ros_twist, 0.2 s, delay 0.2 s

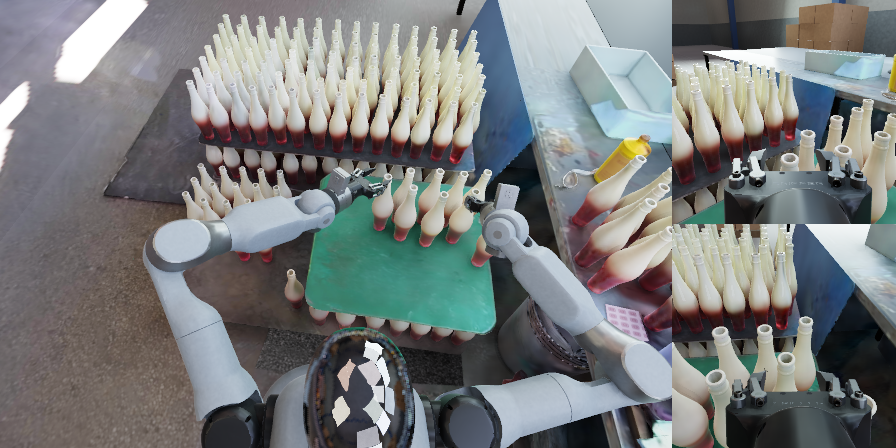R 602 -415 599, 78 -18 -61, -22 -98 0, 61. L 682 -127 614, 67 -67 -33, -70 -71 0, 61. Camera -83 37 1473, 56 -2 -83, -1 -100 2

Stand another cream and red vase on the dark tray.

right_twist: {linear: {x: 0.000, y: 0.000, z: 0.000}, angular: {x: -0.01, y: 0.01, z: 0.01}}
right_gripper: {position: 0.061}
left_twist: {linear: {x: 0.003, y: -0.001, z: 0.001}, angular: {x: 0.00, y: 0.00, z: 0.00}}
left_gripper: {position: 0.061}
